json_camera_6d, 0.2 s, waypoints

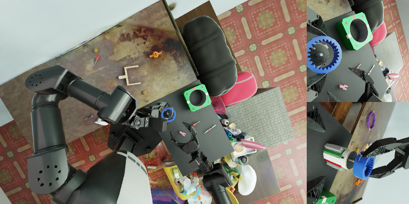R 134 143 758, -56 -77 29, 70 -63 -33, 92. L 84 67 688, 71 -1 71, -10 99 12, 78. Camera 819, 0 11 -99
{"right": {"position": [0.134, 0.143, 0.758], "rotation": [-0.444, -0.016, -0.896, 0.698, -0.634, -0.334], "gripper": 0.092}, "left": {"position": [0.084, 0.067, 0.688], "rotation": [0.698, 0.155, -0.699, -0.104, 0.988, 0.115], "gripper": 0.078}}

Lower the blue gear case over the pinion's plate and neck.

{"right": {"position": [0.128, 0.131, 0.762], "rotation": [-0.385, -0.036, -0.922, 0.735, -0.616, -0.283], "gripper": 0.091}, "left": {"position": [0.084, 0.067, 0.693], "rotation": [0.699, 0.152, -0.698, -0.104, 0.988, 0.111], "gripper": 0.036}}
